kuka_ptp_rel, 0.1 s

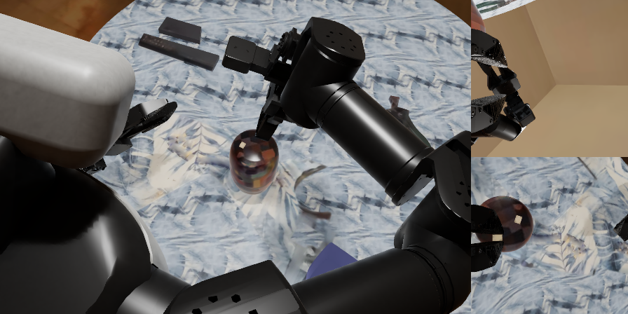R joints -77 -39 83 -104 -12 46 70, 452 -73 162, -7 28 -96, 97 26 0, 8. L joints 12 39 -28 -102 96 -3 -49, 392 96 223, 63 -64 43, -54 4 84, 40. Camera -34 -266 967, 44 23 -87, 45 -89 0

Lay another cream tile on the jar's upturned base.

R: PTP_REL {A1 0.12, A2 -0.14, A3 -0.05, A4 -0.09, A5 -0.01, A6 -0.05, A7 -0.05}
R: GRIP(22.2)
L: GRIP(40.3)
